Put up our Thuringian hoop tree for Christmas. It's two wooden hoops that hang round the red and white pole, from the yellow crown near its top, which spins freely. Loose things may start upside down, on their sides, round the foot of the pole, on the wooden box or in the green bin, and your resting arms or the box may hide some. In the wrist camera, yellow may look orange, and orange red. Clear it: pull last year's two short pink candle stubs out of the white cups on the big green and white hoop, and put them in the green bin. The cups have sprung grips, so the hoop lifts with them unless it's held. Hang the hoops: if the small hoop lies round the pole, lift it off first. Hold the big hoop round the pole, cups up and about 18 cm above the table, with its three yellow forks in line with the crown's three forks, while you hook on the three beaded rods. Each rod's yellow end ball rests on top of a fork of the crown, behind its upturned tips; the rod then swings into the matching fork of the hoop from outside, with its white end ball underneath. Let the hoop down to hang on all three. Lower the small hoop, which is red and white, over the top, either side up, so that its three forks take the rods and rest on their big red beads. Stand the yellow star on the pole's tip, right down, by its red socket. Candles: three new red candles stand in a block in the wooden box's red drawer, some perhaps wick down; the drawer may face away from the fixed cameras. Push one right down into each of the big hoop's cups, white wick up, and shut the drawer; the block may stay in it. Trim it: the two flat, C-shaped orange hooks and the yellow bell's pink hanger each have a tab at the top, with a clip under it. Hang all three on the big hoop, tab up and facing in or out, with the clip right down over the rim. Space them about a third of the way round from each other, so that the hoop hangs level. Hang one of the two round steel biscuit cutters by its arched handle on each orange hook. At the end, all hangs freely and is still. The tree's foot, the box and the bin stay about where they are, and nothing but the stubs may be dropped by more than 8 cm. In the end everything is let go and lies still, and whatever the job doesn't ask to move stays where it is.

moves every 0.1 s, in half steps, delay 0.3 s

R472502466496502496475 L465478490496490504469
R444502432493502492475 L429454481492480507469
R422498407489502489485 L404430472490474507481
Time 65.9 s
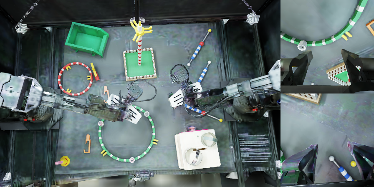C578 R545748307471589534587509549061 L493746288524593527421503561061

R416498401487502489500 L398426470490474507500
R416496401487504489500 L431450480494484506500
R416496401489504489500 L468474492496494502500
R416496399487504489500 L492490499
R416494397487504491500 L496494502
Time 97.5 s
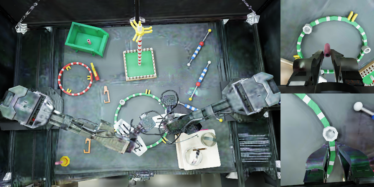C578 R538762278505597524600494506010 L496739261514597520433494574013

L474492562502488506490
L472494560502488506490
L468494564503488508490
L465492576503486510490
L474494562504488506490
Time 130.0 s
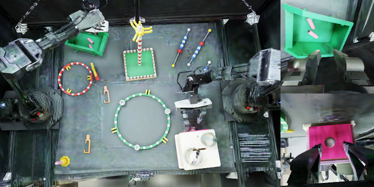C578 R563747269508563423600500510042 L441734373459587526409459496025

R503510486
R501510486
R503508488
R503508488
R503508488
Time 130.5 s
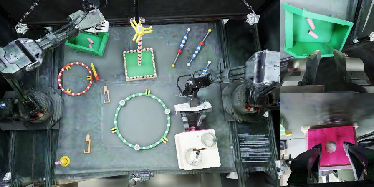C578 R563749266507563423600500509042 L441734373459587526409459496025

R503506490
R502504492
R502502496
hold
hold
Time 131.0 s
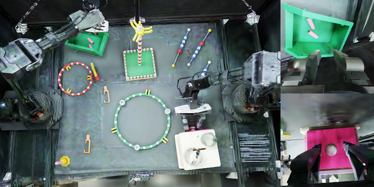C578 R563751265507563423600500509042 L441734373459587526409459496025

hold
hold
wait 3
R500502500500498500460
R500500500500498500460
R500500500500498500470
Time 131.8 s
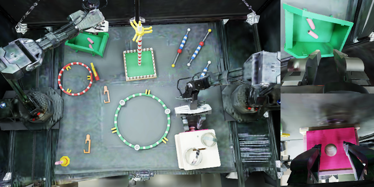C578 R563751264508563423600500510042 L441734373459587526409459496025

R500500500500500500477
R500500500500500500477
R500500500500500500477
hold
hold
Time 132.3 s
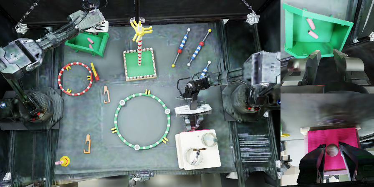C578 R563751264508563423600500510023 L441734373459587526409459496025

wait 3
R497500514
R496500528
R493498550
R490500565
R488500567
R490498560
R491500550
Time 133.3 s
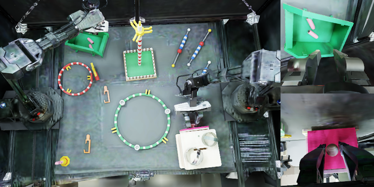C578 R563751270509563423599500511023 L441734373459587526409459496025

R492500534
R494498528
R494498526
R494498526
R494500524
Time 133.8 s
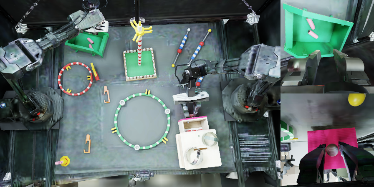C578 R562751279509563423599500511023 L441734373459587526409459496025

R495498522
R495498520
R495500520
R495498518
R495498518
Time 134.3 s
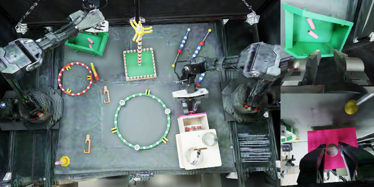C578 R561751282509563423599499511023 L441734373459587526409459496025

R495498514
R497498510
R498498508
R496498508
R498498508
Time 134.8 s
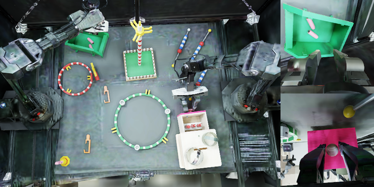C578 R561751284509563423599499511023 L441734373459587526409459496025

R498500508
R498500506
R498498504
R496498502
hold
hold
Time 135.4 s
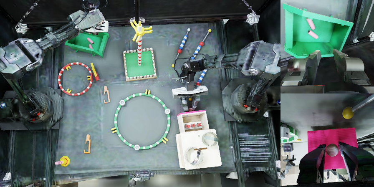C578 R561751285509563423599499511023 L441734373459587526409459496025

R498500500500500500517
R498500502500500500517
R498500500500500500515
hold
hold
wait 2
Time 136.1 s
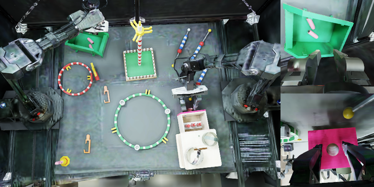C578 R561751285509563423599500511038 L441734373459587526409459496025

R499484512
R499466522
R496452532
R496448534
R497464522
R497480510
R498492502
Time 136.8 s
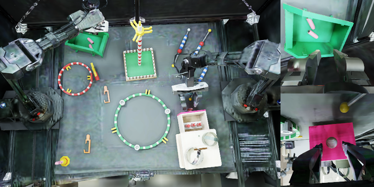C578 R560745290509563423599498510038 L441734373459587526409459496025

R498494502
R498494502
R498494502
R498496502
hold
hold
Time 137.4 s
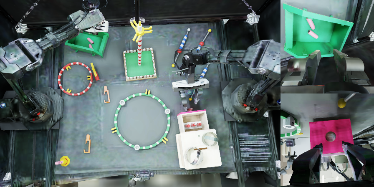C578 R560743291509563423599499511038 L441734373459587526409459496025

hold
R498492496502484506483
R499486492505468508483
R499480486507456512489
R497478482509452515500
R499474482509452515500
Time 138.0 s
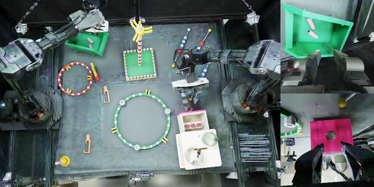C578 R560742292511564424599500515028 L441734373459587526409459496025

R499472482511454513500
R501474478511454513500
R500476476511452513500
R500480472511452513500
R500484470513452515500
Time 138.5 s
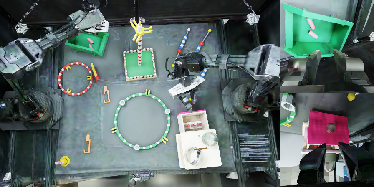C578 R559737289528571435589507546023 L441734373459587526409459496025

R500490468513452515500
R498492466511452515500
R500496464511454513500
R500498462511454513500
R498500462511452515500
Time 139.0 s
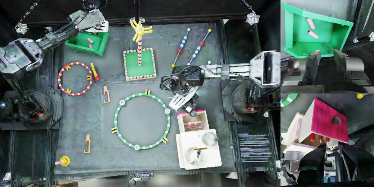C578 R559733283540579454567508574023 L441734373459587526409459496025

R498500462513452515500
R498502466511456515500
R498502468509462513500
R496504474507468512500
R495504478507474510500
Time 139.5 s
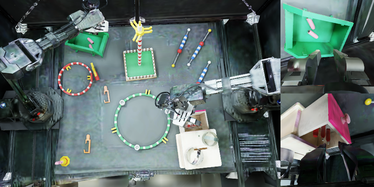C578 R560733276545586476539505592023 L441734373459587526409459496025

R497504482505478508500
R497502484504480506500
R497502484504482506500
R497504484504482506500
R499506484504482504500
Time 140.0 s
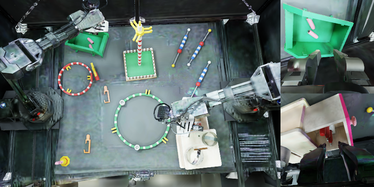C578 R560733272543590490520502598023 L441734373459587526409459496025

R499504486502486504500
R499506490500490502500
R496504494
R498504494
R498504496
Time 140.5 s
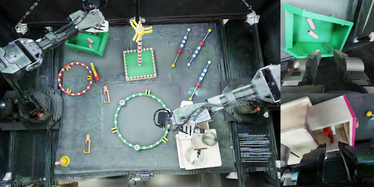C578 R560734270541591496511500599023 L441734373459587526409459496025

R498504496
R498504496
R498504496
hold
hold
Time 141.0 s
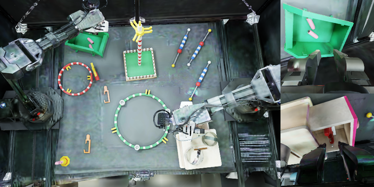C578 R559734269541591496509500600023 L441734373459587526409459496025

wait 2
R510520501
R516536501
R524544504
R522538503
R520530503
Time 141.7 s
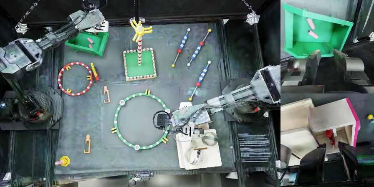C578 R559736269539592496508501600023 L441734373459587526409459496025

R520528503
R520526501
R518522503
R516518503
R516516503
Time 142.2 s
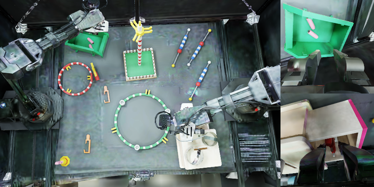C578 R561742269539592496508501600023 L441734373459587526409459496025

R516516501
R516516501
R516516499
R516514499
R514510499
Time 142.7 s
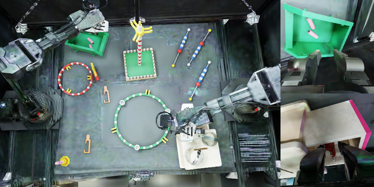C578 R563745269539592497508500600022 L441734373459587526409459496025

R514506499
R512506499
R514506501
R510504499
R506502498
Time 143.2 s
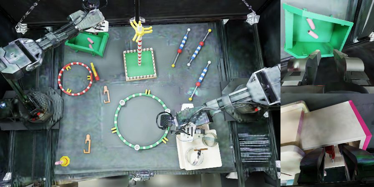C578 R563746269539592497508500600022 L441734373459587526409459496025

hold
hold
hold
R500500500502502500478
R500498500502502500478
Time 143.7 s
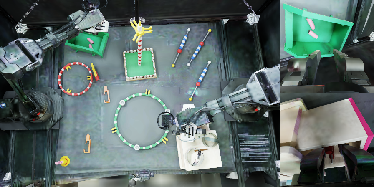C578 R564747269540591497508500600022 L441734373459587526409459496025

R498498502500502500487
R496500504500502500487
R496498504500500502487
R498500504
R498498504
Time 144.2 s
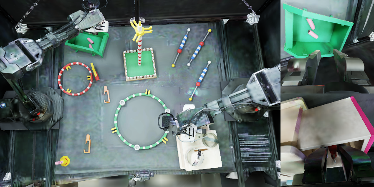C578 R565747269540592497508500600013 L441734373459587526409459496025

hold
R498498502
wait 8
R500500506
R499500508
R497500512
R499498512
R499498510
R500500506
hold
hold
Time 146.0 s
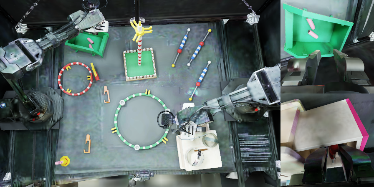C578 R564747271540592497508500600013 L441734373459587526409459496025

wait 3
R500484500
R502466500
R498444498
R492432496
R489432491500504502490
R487436487500508500490
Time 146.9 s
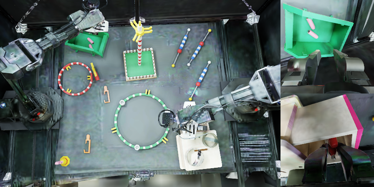C578 R565743272541591497508500600013 L441734373459587526409459496025

R483442483498510500490
R481444479498512500490
R475450478498512500490
R467454478498514502490
R457462477498514502490
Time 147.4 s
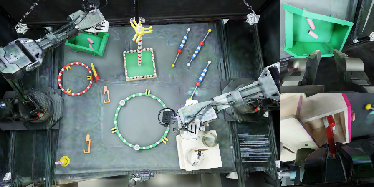C578 R564730270542591496512499599013 L441734373459587526409459496025

R449472479500516500490
R445480481500518500490
R443484480500518500490
R433496482500518502490
R425506481500518504490
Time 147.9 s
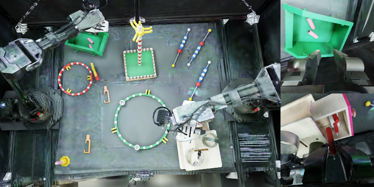C578 R557722267541591492522499598013 L441734373459587526409459496025

R413516476502522504490
R404520470502526504490
R391526453500534502490
R380528440498540502490
R372534432498542502490
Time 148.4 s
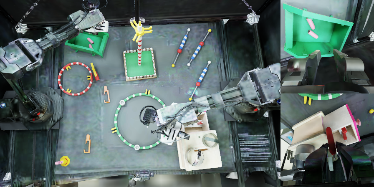C578 R542723263539591487536498593013 L441734373459587526409459496025

R368540434498542504490
R370546432498544506490
R372550430496544506490
R415550451496530506490
R458548471496514504490
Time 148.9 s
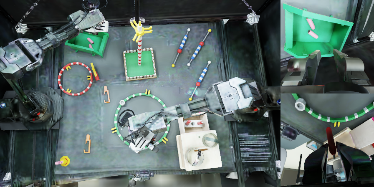C578 R513733250531592476566498575013 L441734373459587526409459496025

R483526483498504504490
R491504487
R493492490
R495488490
R495488490
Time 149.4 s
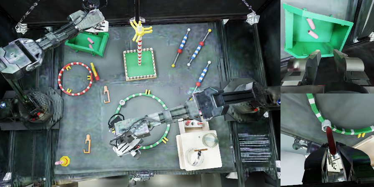C578 R503744245528592471575498566013 L441734373459587526409459496025

R495488490
R497490490
R499492490
R500496494
R500496496
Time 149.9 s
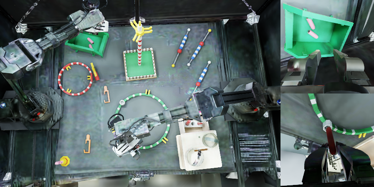C578 R502743245527592471575499566013 L441734373459587526409459496025

R500496498
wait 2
R500500500
R500504502
R500508500
R502512500
R504512502
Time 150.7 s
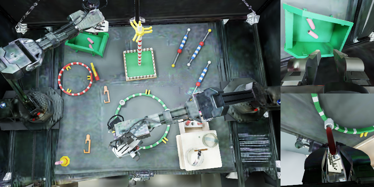C578 R502743244526592470575500566013 L441734373459587526409459496025

R506516502
R506514502
R504510504
R506508502
R506506502
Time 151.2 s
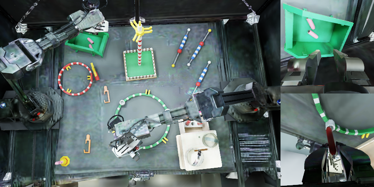C578 R502744244525592470576501565013 L441734373459587526409459496025

R506506502
R506508502
R504508504
R504506502
R504506502
R504506502
hold
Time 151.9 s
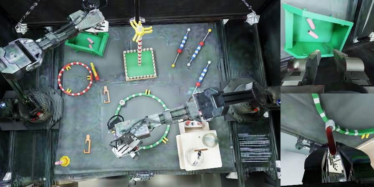C578 R502744244525592470575501566013 L441734373459587526409459496025

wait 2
R498504500
R498508500
R498512500
R500516500
R500516500
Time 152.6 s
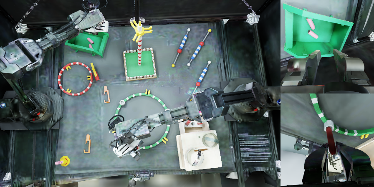C578 R502745244526592470575500566013 L441734373459587526409459496025

R500516500
R502516500
R500514500
R502514500
R502510500
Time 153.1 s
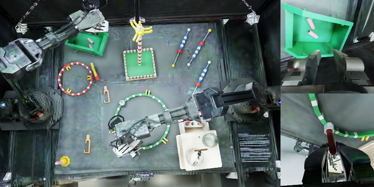C578 R502747244526592470575501566013 L441734373459587526409459496025

R502510500
R500508500
R500506500
R502504500
R502504500
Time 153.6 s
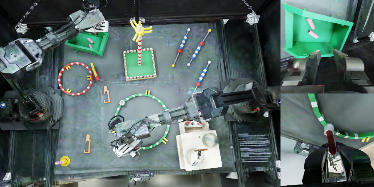C578 R502748244526592470575501566013 L441734373459587526409459496025

R500506500
R500504500
R500506500
R502504500
R502504500
R502504500
R502504500
R502504500500500500514
R500504502500502500514
R500504500500500500512
R498492500
R498490500
R498490500
R498492500
R498492500
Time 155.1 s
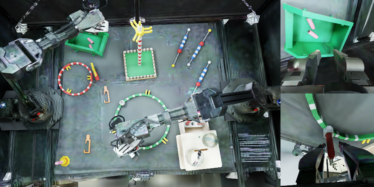C578 R503750244526592470575500566025 L441734373459587526409459496025

R498492500
R498492500
R498492500
R498492500
R498494500
R498496500
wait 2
R496482506
R489464511
R483450515
R483450517
R498458524500498500496
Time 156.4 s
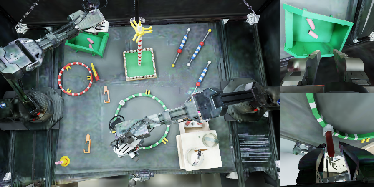C578 R503748244527592470575500566025 L441734373459587526409459496025

R514466531500492500500
R530468536500484500500
R541474543500480500500
R581484549500470496500
R617488551500462494500
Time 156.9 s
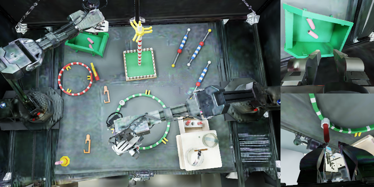C578 R503738247527592471572501570022 L441734373459587526409459496025

R637490551500458494500
R641494551502458496500
R643496551502458496500
R645498547500458494500
R642506539500460494500
